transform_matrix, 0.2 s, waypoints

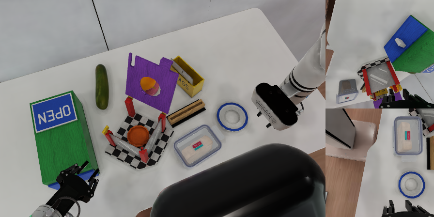R 238 -300 134, 0 0 -100, 98 18 0, 33. L 268 180 161, 59 -54 -60, 79 53 30, 27. Camera 99 56 767, 38 -15 -91, -36 -93 0
right matrix: -0.177 0.984 -0.004 0.238 0.984 0.177 0.000 -0.300 0.001 -0.004 -1.000 0.134; gripper: 0.033
left matrix: -0.158 0.793 0.588 0.268 0.657 0.529 -0.537 0.180 -0.737 0.302 -0.604 0.161; gripper: 0.027

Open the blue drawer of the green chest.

right matrix: -0.177 0.984 -0.004 0.238 0.984 0.177 0.001 -0.300 0.002 -0.004 -1.000 0.134; gripper: 0.034
left matrix: -0.267 0.632 0.727 0.253 0.511 0.733 -0.449 0.198 -0.817 0.251 -0.519 0.150; gripper: 0.028
